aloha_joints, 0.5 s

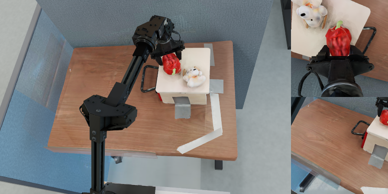R joints -12 41 -37 0 84 -35, 440 -97 125, -3 -1 -100, -38 92 0, 44. Camera 22 -249 770, 39 27 -88, 19 -96 -21
[-0.215, 0.715, -0.644, 0.004, 1.473, -0.616, 0.86]

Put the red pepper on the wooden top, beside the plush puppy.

[-0.216, 0.714, -0.637, 0.004, 1.461, -0.617, 1.00]
